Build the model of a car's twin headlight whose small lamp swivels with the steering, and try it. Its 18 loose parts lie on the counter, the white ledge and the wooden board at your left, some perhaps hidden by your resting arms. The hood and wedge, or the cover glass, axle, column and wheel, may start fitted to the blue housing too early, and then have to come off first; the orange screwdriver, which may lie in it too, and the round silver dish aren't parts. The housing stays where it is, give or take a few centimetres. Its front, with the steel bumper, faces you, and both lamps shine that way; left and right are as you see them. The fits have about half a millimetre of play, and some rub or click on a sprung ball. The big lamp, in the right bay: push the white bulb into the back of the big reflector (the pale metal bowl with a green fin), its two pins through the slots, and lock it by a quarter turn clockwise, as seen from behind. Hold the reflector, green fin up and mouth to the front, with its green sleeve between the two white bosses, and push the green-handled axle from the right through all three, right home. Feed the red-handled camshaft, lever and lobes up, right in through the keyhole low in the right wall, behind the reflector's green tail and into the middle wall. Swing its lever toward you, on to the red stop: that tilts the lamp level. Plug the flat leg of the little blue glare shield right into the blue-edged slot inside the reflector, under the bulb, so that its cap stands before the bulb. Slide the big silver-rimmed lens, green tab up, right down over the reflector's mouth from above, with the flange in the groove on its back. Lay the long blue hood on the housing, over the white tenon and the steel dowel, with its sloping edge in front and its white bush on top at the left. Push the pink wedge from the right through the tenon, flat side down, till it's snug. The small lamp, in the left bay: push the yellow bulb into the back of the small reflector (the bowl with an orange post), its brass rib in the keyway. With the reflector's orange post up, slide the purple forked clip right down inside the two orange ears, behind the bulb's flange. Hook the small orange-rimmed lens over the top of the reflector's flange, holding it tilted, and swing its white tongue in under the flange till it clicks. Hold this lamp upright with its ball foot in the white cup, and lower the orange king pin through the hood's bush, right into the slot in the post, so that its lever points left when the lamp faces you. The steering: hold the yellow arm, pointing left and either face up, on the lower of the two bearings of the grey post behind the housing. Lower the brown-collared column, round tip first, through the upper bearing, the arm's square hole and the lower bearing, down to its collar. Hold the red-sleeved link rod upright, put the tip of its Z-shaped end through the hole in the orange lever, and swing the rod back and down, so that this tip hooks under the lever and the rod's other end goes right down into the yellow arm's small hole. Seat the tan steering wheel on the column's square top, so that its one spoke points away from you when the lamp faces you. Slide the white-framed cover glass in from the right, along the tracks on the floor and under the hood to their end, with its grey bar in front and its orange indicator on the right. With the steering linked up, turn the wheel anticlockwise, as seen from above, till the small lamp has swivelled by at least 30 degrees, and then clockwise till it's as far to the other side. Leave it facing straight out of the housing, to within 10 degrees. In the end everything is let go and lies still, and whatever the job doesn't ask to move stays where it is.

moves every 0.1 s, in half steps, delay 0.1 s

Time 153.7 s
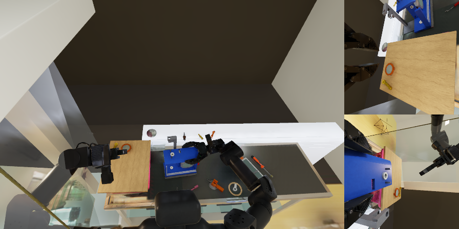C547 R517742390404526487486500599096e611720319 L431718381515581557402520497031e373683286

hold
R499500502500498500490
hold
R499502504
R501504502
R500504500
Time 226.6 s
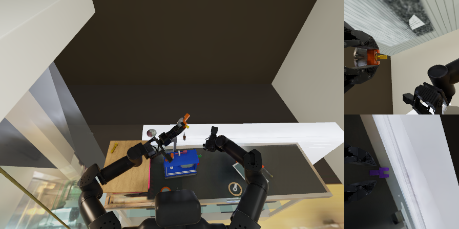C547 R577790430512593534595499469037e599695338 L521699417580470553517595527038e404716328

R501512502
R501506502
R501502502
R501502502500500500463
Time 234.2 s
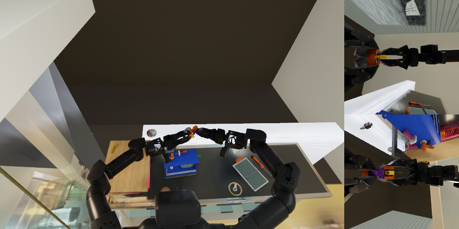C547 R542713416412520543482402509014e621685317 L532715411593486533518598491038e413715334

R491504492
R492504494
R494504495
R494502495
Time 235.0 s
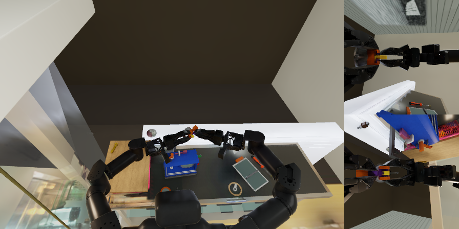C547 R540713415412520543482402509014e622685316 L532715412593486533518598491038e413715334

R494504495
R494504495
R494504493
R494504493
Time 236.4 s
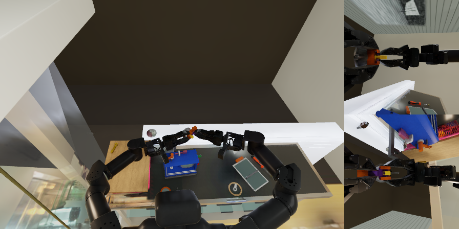C547 R539713414412520543482402509018e623685315 L529715411594486532518598491038e411714333

R537492485500502500505 L385498504
R549488482 L374500509
R549488484 L373500508
R521504471491510498500 L373498508e462498469
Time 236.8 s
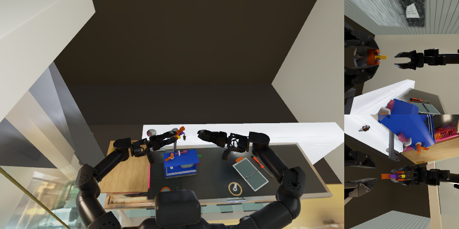C547 R545712410412520543482402510026e625685311 L508716410594486531518598490038e402712327

R491520455480518495500 L373496508e469500473
R462534417470522496500 L375500507
R451540404463526496500 L377504506
R444546393459528495500 L396498507
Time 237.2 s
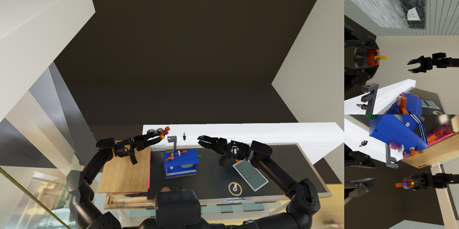C547 R543718400420532551482406530026e632686296 L484716409594486531518598490038e396711323

R443546398459528495500 L413496509
R442550400459528495540 L452494506
R441552405461528495540 L481494507
R438558410458528493540 L498494501
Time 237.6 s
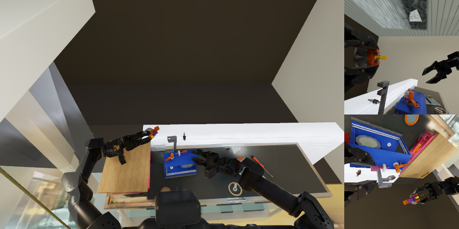C547 R532730381434552555489422561044e634688286 L470716410593486533518598491038e395709322

R436562416458528493539 L498496501
R437566427460528491528 L498496501
R440568436461526488516 L498496501
R438578445457530489506e401478670 L498496501
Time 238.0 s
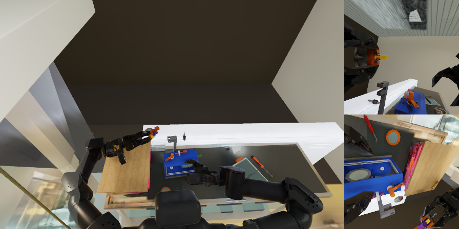C547 R521744365448570549504445583089e628683303 L470716410593486533518598491038e395709322

R434592446453534489500e383504663
R428604446449536490500e372526647
R427610450447536488500e375540622
R433610463450532492500e390548586
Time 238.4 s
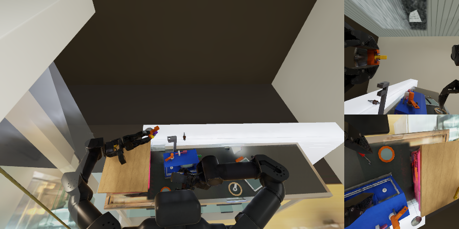C547 R510761355463586535522472593092e609682330 L470715410593486533518598491038e395709322

R440606474454532492500
R455588480462528492500
R462572484469522494500
R482540495485512498500
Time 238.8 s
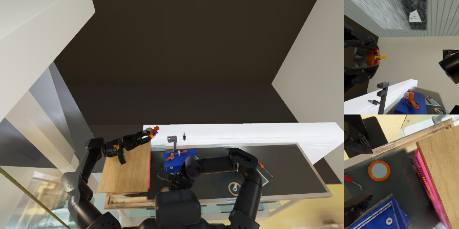C547 R498780349472595513541499591092e591691342 L470715410593486533518598491038e395709322

R498514499
hold
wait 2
R497518505500504500500
R492532507
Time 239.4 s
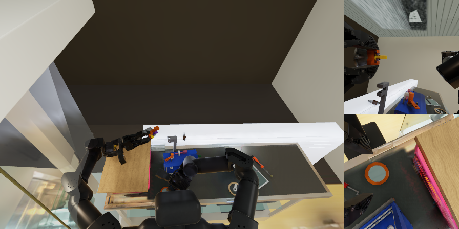C547 R496784348473596511544502590092e588694343 L470715410593486533518598491038e395709322

R493536504
R496520501499502498500
R496516501
R495518504
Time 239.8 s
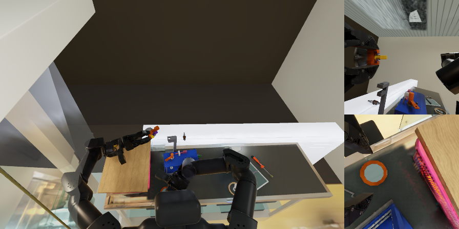C547 R495789349474596511546502589092e586697344 L470715410593486533518598491038e395709322

R496518501
R496516501
R496510501
R498510501
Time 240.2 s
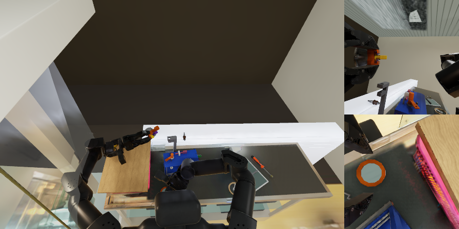C547 R494792350474596512546502589092e585698344 L470715410593486533518598491038e395709322

R497512503
R497512503
R498508501
R498504501
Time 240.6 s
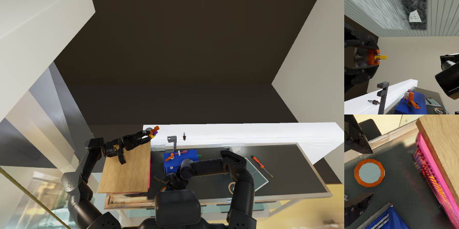C547 R494794350474596511546502589092e584699344 L470715410593486533518598491038e395709322

R500502500500500500460
R501502502500500500460
R500502500500500500460
R500502500500500500460
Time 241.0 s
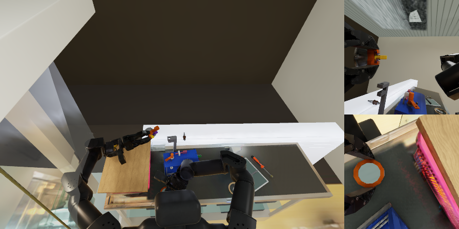C547 R494794350474596512546502589068e584700344 L470715410593486533518598491038e395709322

R500502500500500500460
R500500500500500500460
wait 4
R501478502 L514484498513498509490
R501456502 L527466494525496516490
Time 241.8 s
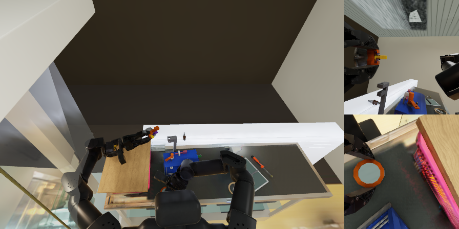C547 R494793349474596511546502589068e584699344 L470715411593487533516598492038e394709322

R498440507 L546454485544496523490
R498438507 L555464482555494532490
R503442482504500505490 L562470478558496535490
R507444460505502509490 L562478478556496536490
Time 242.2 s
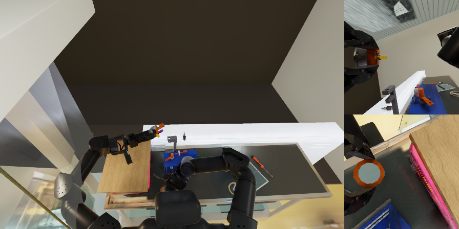C547 R494783349473596511546503589068e587694344 L480709409594495535495597525038e389706317

R519422449509502524490 L564484477556494534490
R527396455515502537490 L564488477556494534490
R537388470517498545490 L566496475556496536490
R539390484522492548490 L566498477556496536490
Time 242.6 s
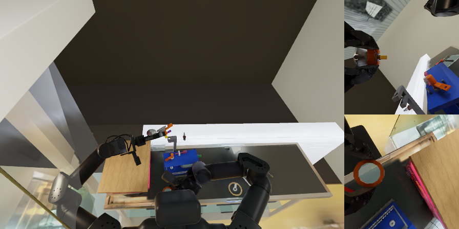C547 R498766340455587518546505589068e605692332 L492707406591505540469573561038e386704314

R545392504527488544490 L567500479556494534490e507516504
R545396512531482541490 L569502478556494534490e513520511
R549402525535476534490 L570508476556496534490
R551408531534472525490 L570508476556496534490
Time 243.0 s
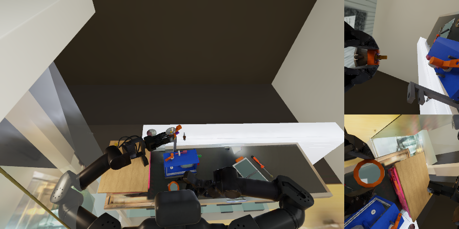C547 R505744341427563525532499595068e630689301 L505707404586511549450531581038e388706315

R550412542538468516490 L571516478554496534490
R550416552540468509490 L572516477556496534490
R549420561539466499490 L572522475556496534490
R549422569541466490490 L573532473554496534490
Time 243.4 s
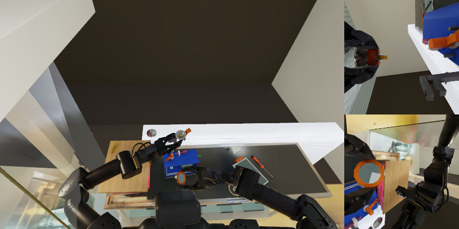C547 R514726348415549518506475597068e635687282 L517710401580510559444481581038e392708320

R544424579542466480490 L560540478542496530490
R540428582540468472490 L548544480531498520490
R536430588536472467490 L526528490515500510490
R535436594533478461490 L512516492
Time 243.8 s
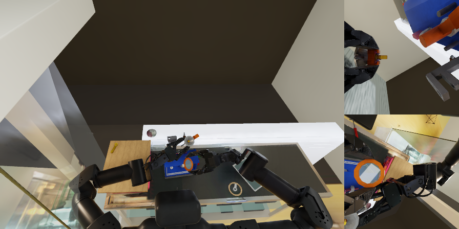C547 R524713363421560511476452584068e632685293 L527716398577507564448449569038e399711325

R530448604528482459490
R526458611526486459490
R514480600517492472490e452494585
R505498584508498485490e459504566
